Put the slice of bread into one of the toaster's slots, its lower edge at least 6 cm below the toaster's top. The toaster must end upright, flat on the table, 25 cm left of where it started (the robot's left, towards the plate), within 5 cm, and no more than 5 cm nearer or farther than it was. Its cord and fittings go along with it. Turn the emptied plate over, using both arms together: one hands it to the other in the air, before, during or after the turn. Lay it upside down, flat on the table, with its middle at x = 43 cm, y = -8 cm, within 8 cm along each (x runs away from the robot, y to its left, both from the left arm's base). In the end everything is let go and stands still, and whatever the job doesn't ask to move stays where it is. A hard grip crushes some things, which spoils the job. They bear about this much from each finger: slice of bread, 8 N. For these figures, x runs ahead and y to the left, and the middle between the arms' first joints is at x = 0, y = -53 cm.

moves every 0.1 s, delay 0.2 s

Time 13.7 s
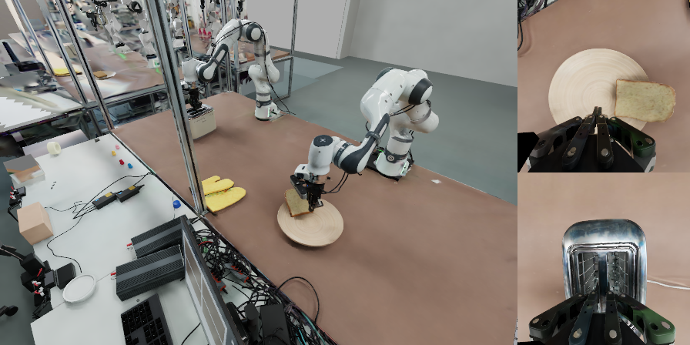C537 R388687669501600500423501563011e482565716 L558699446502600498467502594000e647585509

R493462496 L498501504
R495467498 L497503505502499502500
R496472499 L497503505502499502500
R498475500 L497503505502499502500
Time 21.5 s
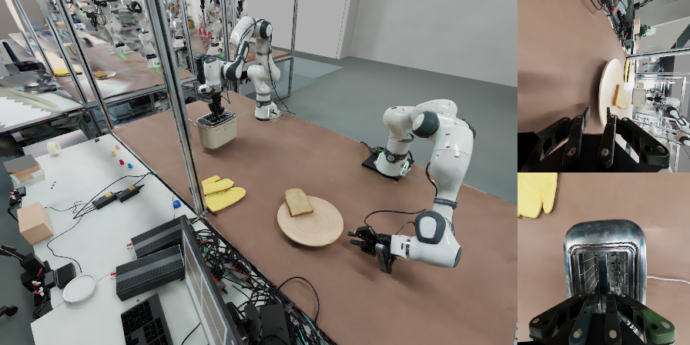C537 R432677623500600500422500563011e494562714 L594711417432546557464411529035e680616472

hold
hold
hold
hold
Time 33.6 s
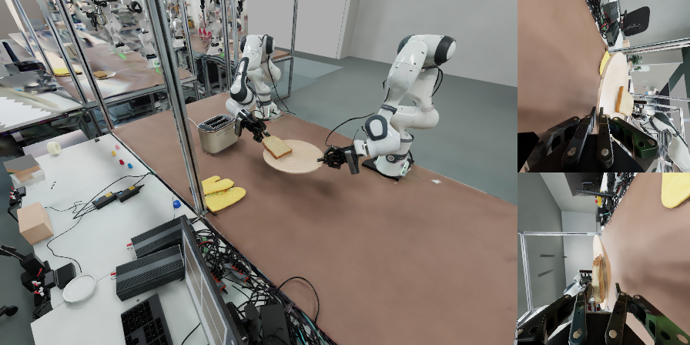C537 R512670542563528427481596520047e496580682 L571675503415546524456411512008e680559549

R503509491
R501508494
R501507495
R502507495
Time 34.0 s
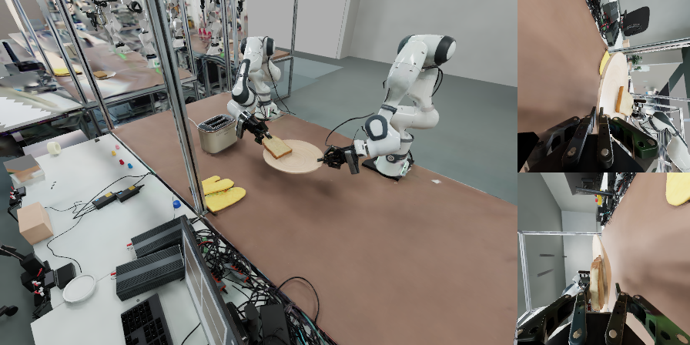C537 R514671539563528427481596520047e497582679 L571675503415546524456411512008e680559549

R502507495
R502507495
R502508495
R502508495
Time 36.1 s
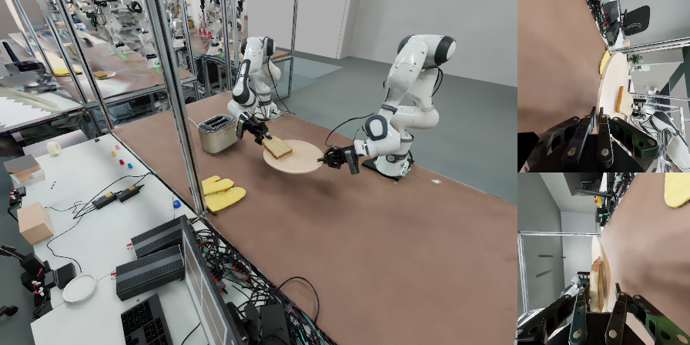C537 R514672538562529427480596521047e497582679 L572675503415546525455411512008e680559549

R502504498
R502504498
R502504498
R502503498
R501503499
R500502499500500500473
R499501500500500500473
R499501500500500500474
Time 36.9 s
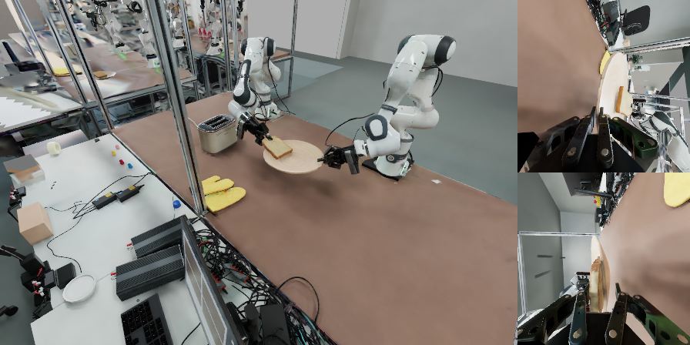C537 R515672538561529427479596521047e497583678 L572675503415546525455411512008e680559549

R499501500500499500489
hold
hold
hold
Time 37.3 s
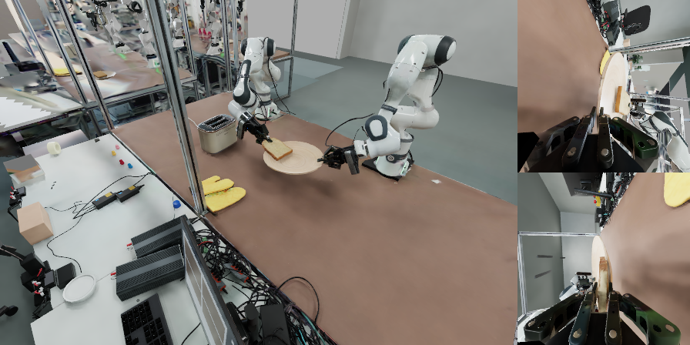C537 R515672538561529427480596521021e497583678 L572675503415546525455411512008e679559549

hold
hold
hold
hold
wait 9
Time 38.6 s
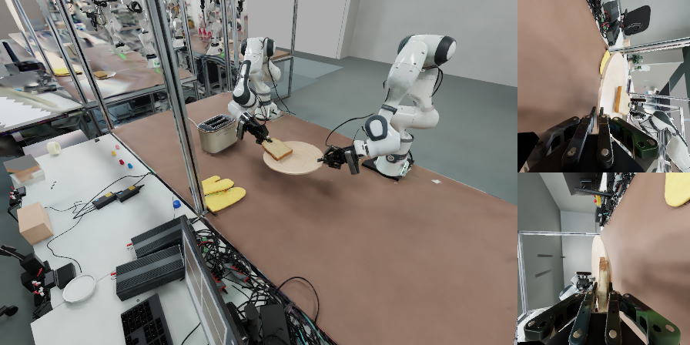C537 R515672538562529427479596521021e497583678 L572675503415546525455411512008e679559549

hold
R496494506
R492487511
R485478518
R481469525501501500500
R474464537504501503500
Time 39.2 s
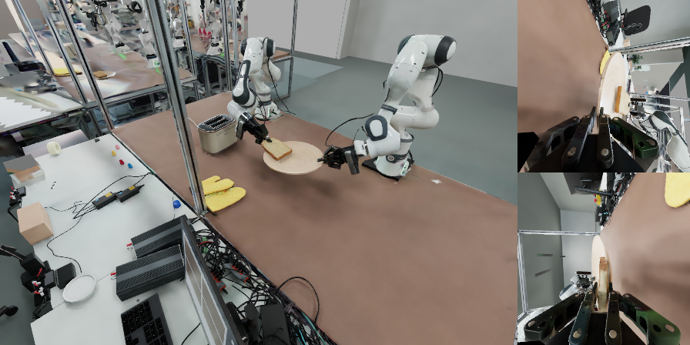C537 R514672538562529428479596520021e497583679 L572675503415546525455411512008e679559549

R471461546507500506500
R466463555512499511500
R461466561516499515500
R458470563519500518500 L500497504502498495492
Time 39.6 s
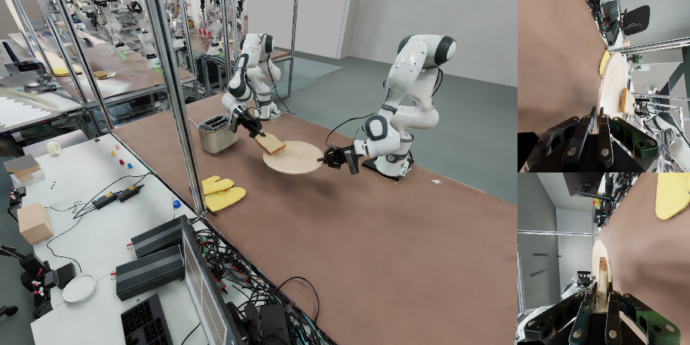C537 R504666545562536430474593524021e496577685 L571675503415546525456411512008e679559549

R458473562519500519500 L500493508504497491492
R459476561519500520500 L499485516508495482492
R459478559518500520500 L499477523510494475492
R460479558518499520500 L499470526510492470492
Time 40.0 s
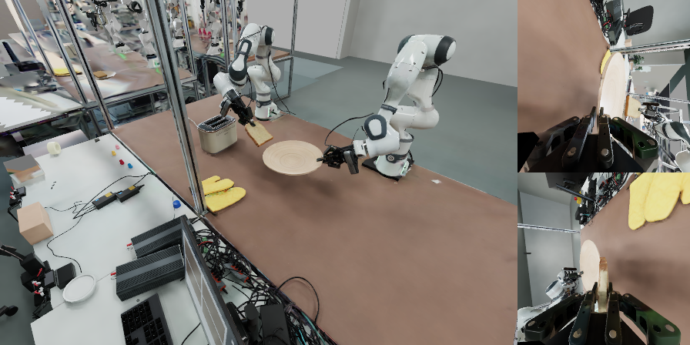C537 R489658561555561442456580541021e497568698 L571675504416548526452413508008e680559550

R461479557518498519500 L500465527509491469492
R462478557518498518500 L502465526508490469492
R462477556518498518500 L503467523508489469492
R462476554518497518500 L503469523509489470492
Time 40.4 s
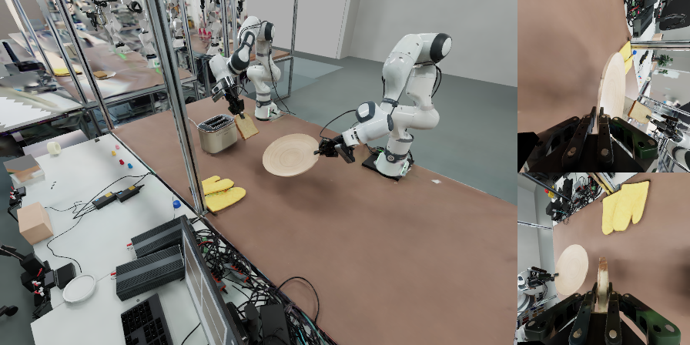C537 R471654580536585462437553557021e498563709 L568667514435569533426434492008e683559562

R462475552518497518500 L502470522510489470492
R461474550518497518500 L501470520510490470492
R460475549518497519500 L500470518511490470492
R461480546516497516500 L498470516511490470492
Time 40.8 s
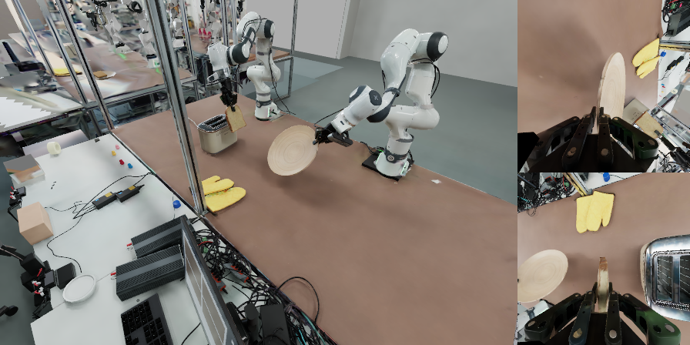C537 R458650595520596480427528563021e498561714 L568660523454581537411459480008e684561569

R463485545513497513500 L496471516511490470492
R468494539508498508500 L492472517513490471492
R473501535504499504500 L489471518514491471493
R481505529 L487471518516491471493
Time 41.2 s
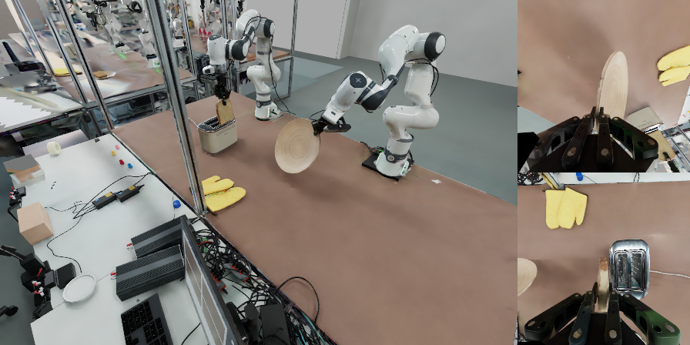C537 R444646610502600498423503564021e498561717 L570652531478587543406492468008e681561567

R487507526 L486470518517491472493
R497503517498496499500 L486473515515492476493
R504498509497496499500 L486476512514494481493
R508495502496496500500 L488483505510496488493
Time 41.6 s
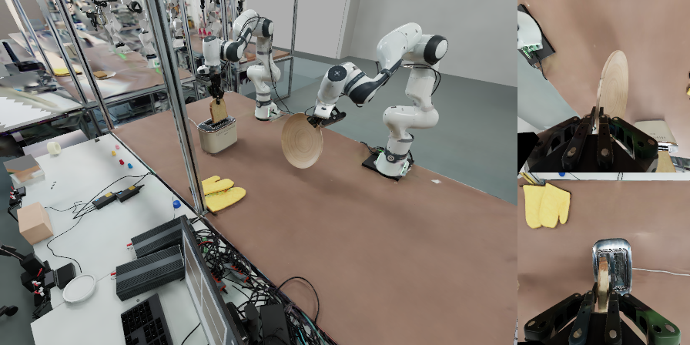C537 R434649619499600503425497566021e497561718 L569644539500585553412525460007e676560553

R510494500496496500500 L491489502506498494493
R510494499496496500500 L493494501502499497493
R510495499496496500500 L496496502
R510495499496496500500 L497497503
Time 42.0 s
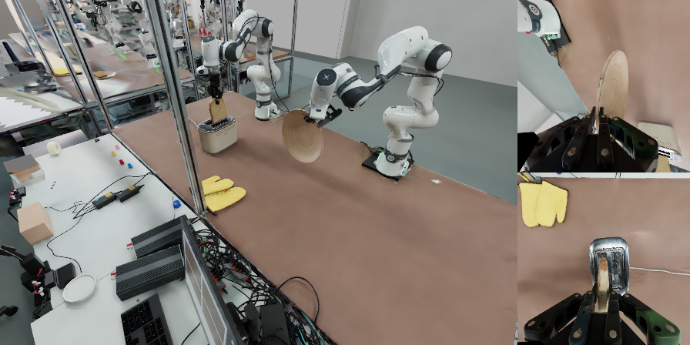C537 R433650620500600504425497566021e497561718 L567640540508578562418540460007e672561538

R510495499496496500500 L497497503
R510495499496496500500 L497497502
R510495499496496500500 L497498501
R510495499496496500500 L497498501
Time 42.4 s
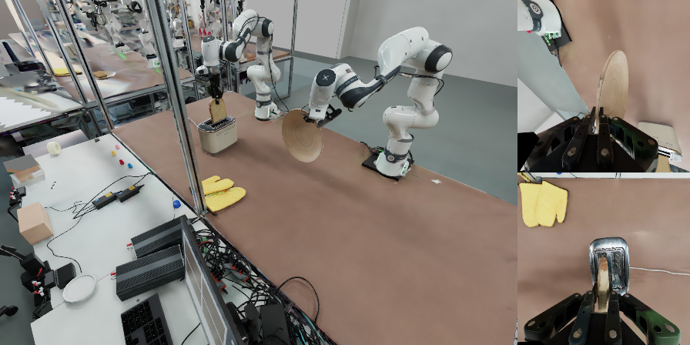C537 R433649620500600504424497565021e497561719 L567640540508578562418541460007e672561536

R509497499497497499500 L498498500
R507498499 L498499500
R505500498
R503501497
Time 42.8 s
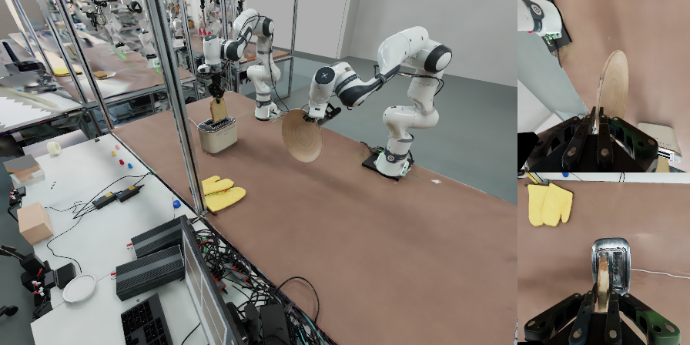C537 R435648621499600501422499563021e498560721 L567639541508579561418540459007e672561537

R503501496
R503501496
R503501496
R503501496
R503501496
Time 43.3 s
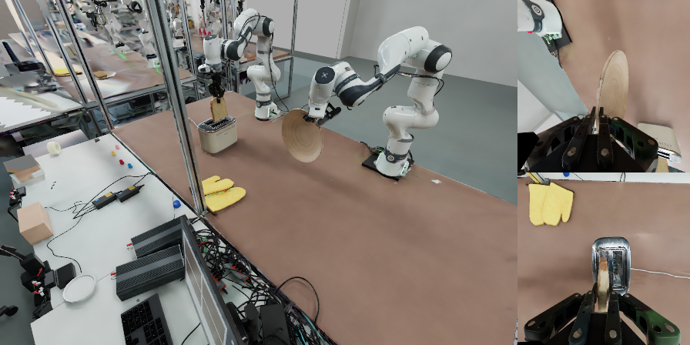C537 R435648621499600500422499563021e498560722 L567639540509579561418540459007e672561536

R502501496
R502500497
R501500497
R501500498
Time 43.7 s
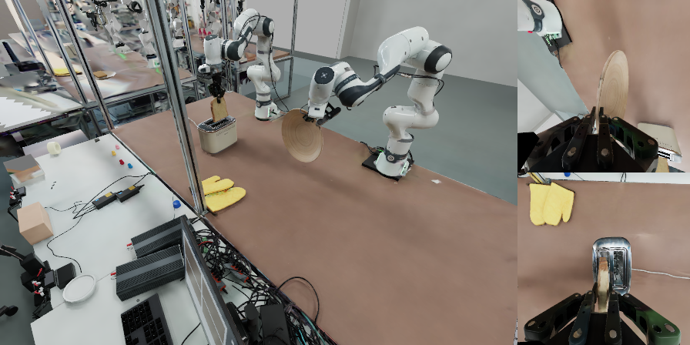C537 R435648621499600500422499562021e498560722 L566639541509579561418541459007e672561536

R501500498
R501500498
R501500498
R499503498501499502500
R498506498502497504500
R496508498504496506500
R493510500505494508500
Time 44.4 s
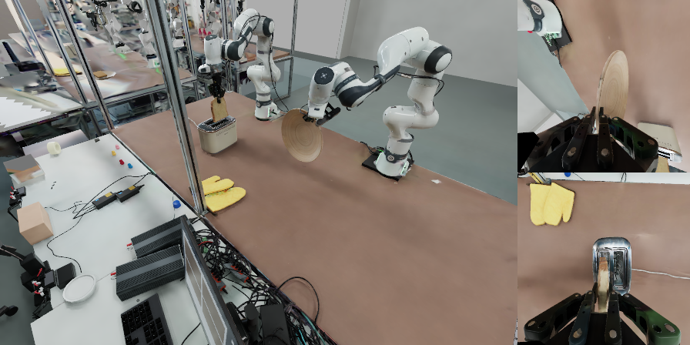C537 R436648621499600500422499562021e498560722 L566639541509578561418541460007e672561535

R492508500504496507500
R492506500503497506500
R492504501503499504500
R492503501503499504500
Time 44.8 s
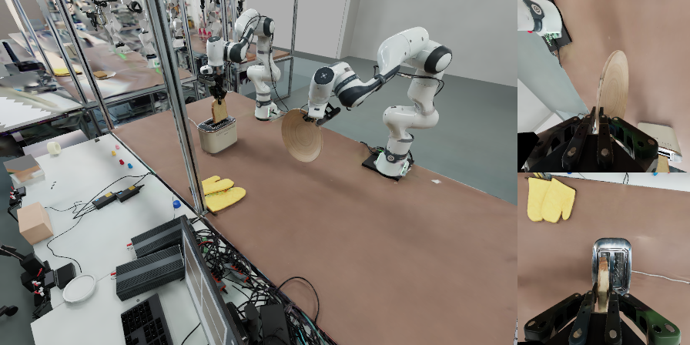C537 R436650620495600502419495558021e498560722 L566639541509578561418541460007e672561535

R492502501502500503500
R492502501502500503500
R492502501502500503500
R492502501502500503500
R492502501502500503500
R492502501502500503500
R493502500502500503500
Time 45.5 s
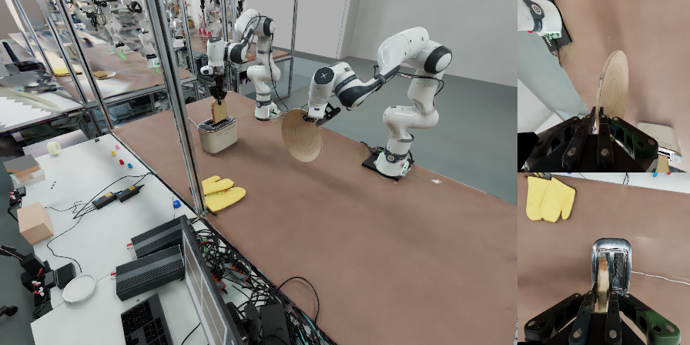C537 R436650620494600502419494558021e498560722 L566639541509578561418541460007e672561535

R495502499
R497502499
R498501498
R498500499
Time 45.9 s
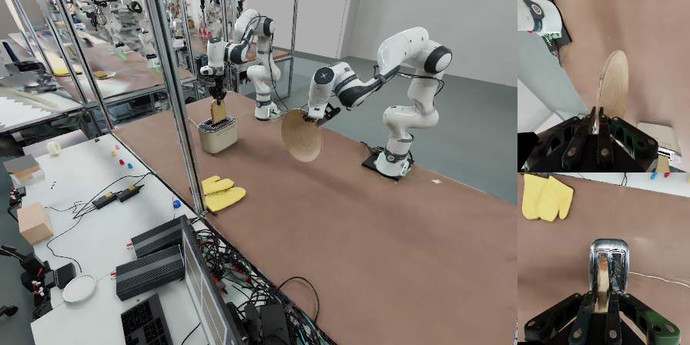C537 R435651621492600503418492557021e498560721 L566639541509578561418541460007e672561535

R499499499
R499499499
R499499499
R499499499
R499499499
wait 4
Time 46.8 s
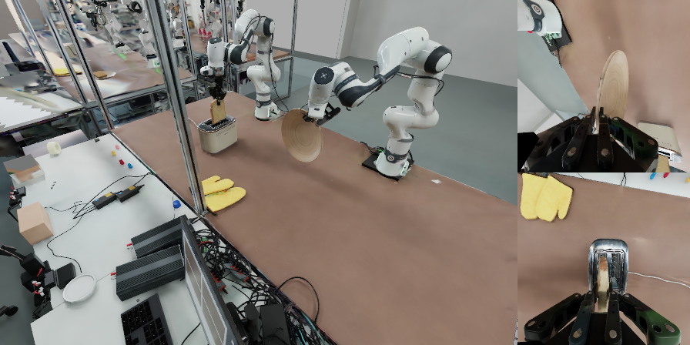C537 R434651621492600504418491557021e498560721 L566639541509578561418541460007e672561535

hold
hold
hold
hold
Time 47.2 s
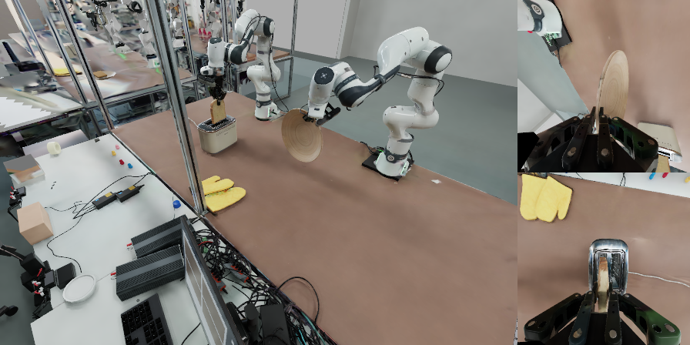C537 R434651620491600504419491558021e498560721 L566639541509578561418541460007e672561535

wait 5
R501505500
R501509500
R501514500
R501517500
R501524500
R501530500
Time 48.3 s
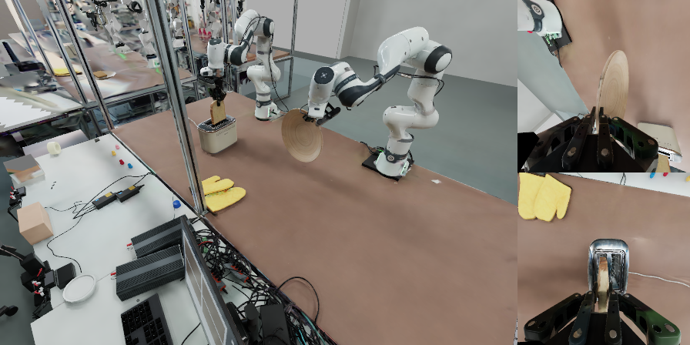C537 R434653620491600505419490558021e498560720 L566639541509579561418541459007e672561536

R501537501
R501541502
R501543502
R501543503
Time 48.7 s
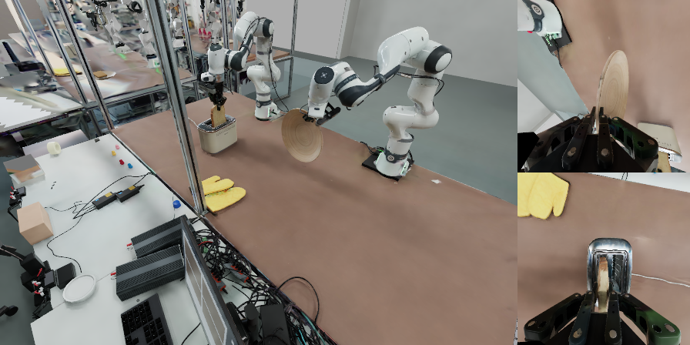C537 R434661619491599505419490557021e497561717 L566639541509579561418541459007e672561536

R501541503
R501538503
R500526503
R500514503
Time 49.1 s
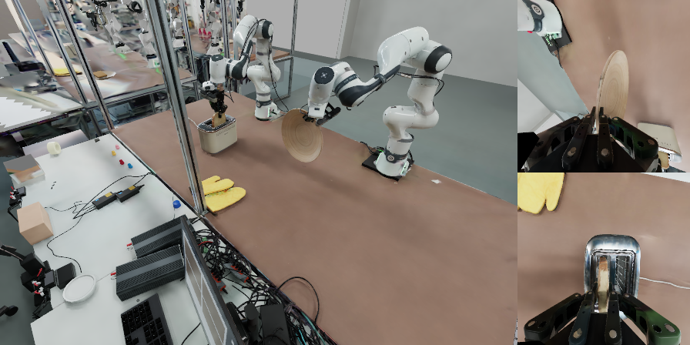C537 R434673619491599506418489557021e496562713 L566639540509579561418541459007e672561536

R500505503498501499521
R500501503498501499521
R500500503498501499521
R500500503498501499509
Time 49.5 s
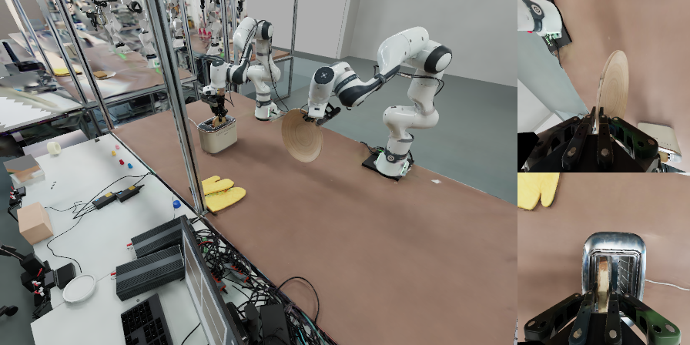C537 R434678619491599506418489557027e495563711 L566639540509579561418541459007e672561536

R500487504
R500475504
R503455502497500499500
R507439503497499498500
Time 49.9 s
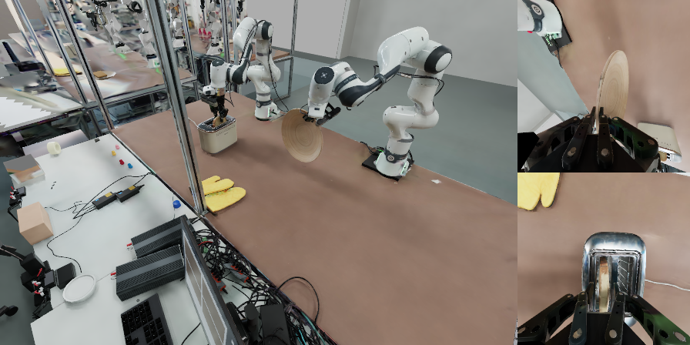C537 R434677619490599506418489557042e495563711 L566639540509579561418541459007e672561536

R529436493495491495500
R550441483493482491500
R571453471490474487500
R583464465489470485500
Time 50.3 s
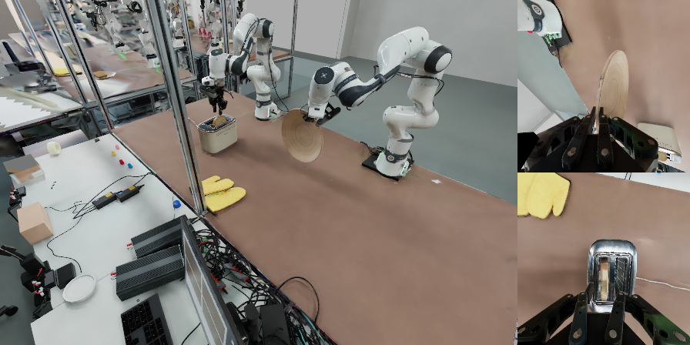C537 R436662617491600503417491554042e497561716 L566639541509579561418541459007e672561536

R585470462489468484500
R585472461489468484500
R583472461489467484500
R581470460488467484500
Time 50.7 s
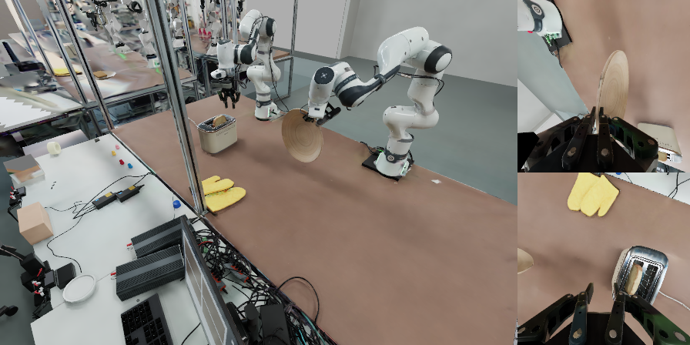C537 R459651605504600493404506528042e500560719 L566639541509579561418541459007e672561536

R580470458488467483500
R579471456488467483500
R578472454489467484500
R578473452489467484500
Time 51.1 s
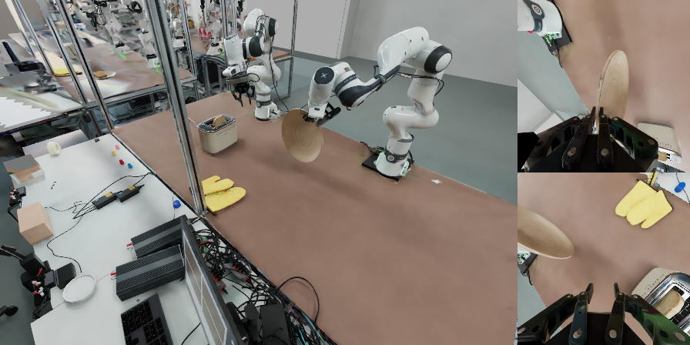C537 R484642593522597486402521494042e502560717 L566639541509579561418541459007e672561536

R579473450488467484500
R578472449488467484500
R576472449488468484500
R575471449488468484500
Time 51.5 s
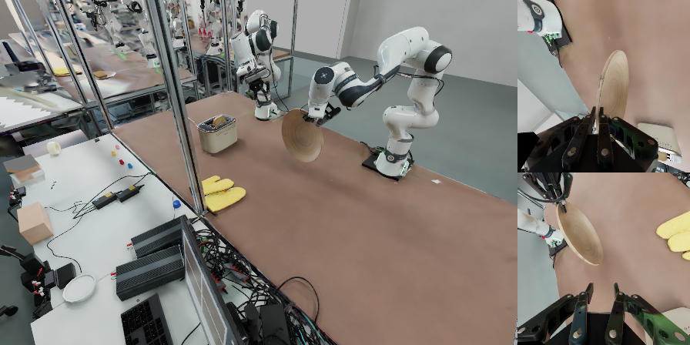C537 R508634581540591487414532461042e503563708 L566639541509579561418541459007e672561536

R562475456490473486500
R549478462491478488500
R529485473493486491500
R515489483495492493500
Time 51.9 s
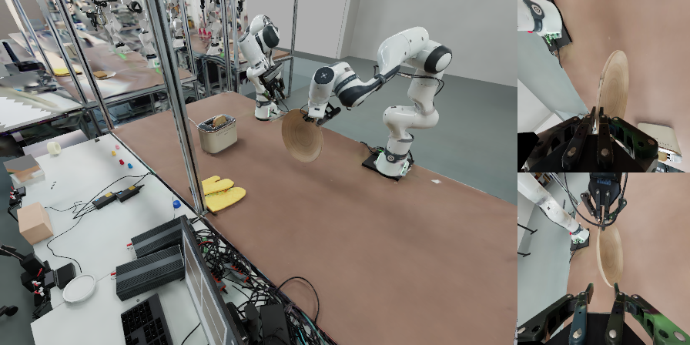C537 R530627570554584493434537435042e504569695 L566639541509579561418541459007e672561536

R506491491497496495500
R503490495497498495500
R503490497497498495500
R503491498497498495500
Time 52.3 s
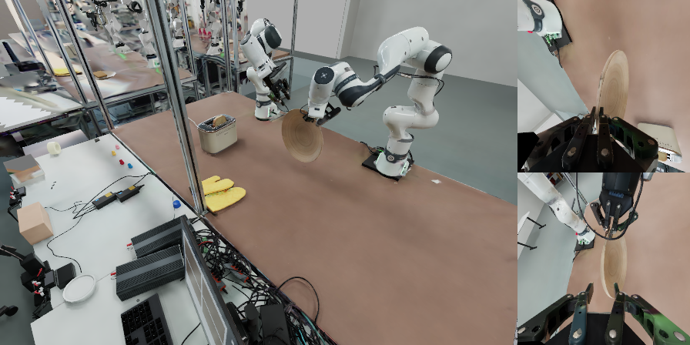C537 R535626565557582495440537429042e504574688 L566639541509579561418541459007e672561536

R503492498498498495500
R503493498498498495500
R503493498498499495500
R502493497498499495500
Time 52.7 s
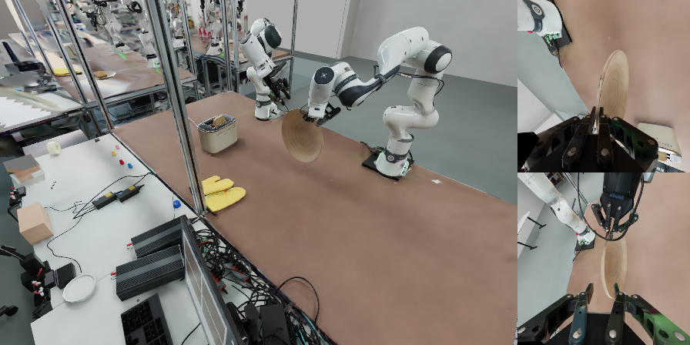C537 R535625565557582495441537428042e504574688 L566639541509579561418541459007e672561536

R502493497498499495500
R502493497498499496500
R502493497498499496500
R502494497498499496500
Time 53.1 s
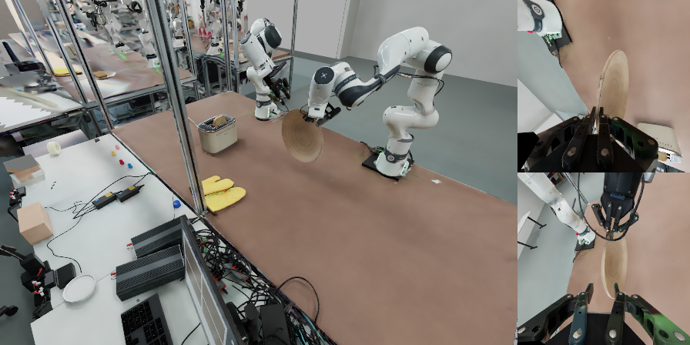C537 R535625565557582495441537428042e504574688 L566639541509579561418541459007e672561536

R502494498498499496500
R502494498498499496500
R502494498498499496500
R502494498498499496500
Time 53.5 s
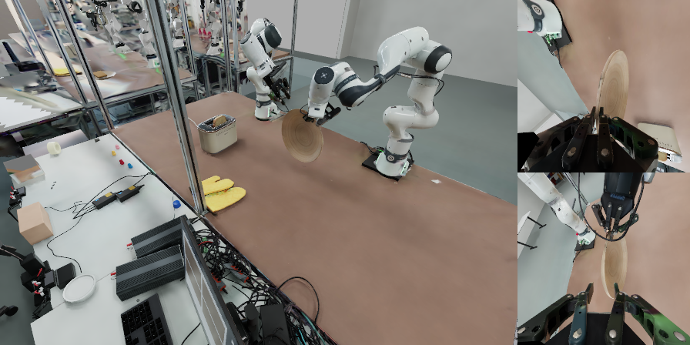C537 R535625565557582495441537428042e504574688 L566639541509579561418541459007e672561536

R502494498498499496500
R501495498498499496500
R499496498498499497500
R498498499
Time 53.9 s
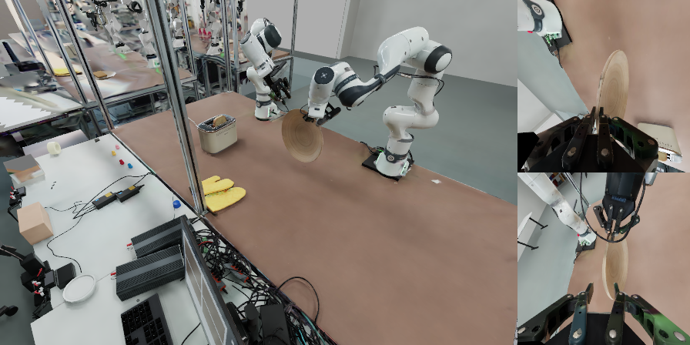C537 R536624565558581495442537428042e504574688 L566639541509579561418541459007e672561536

R498499499
hold
hold
hold
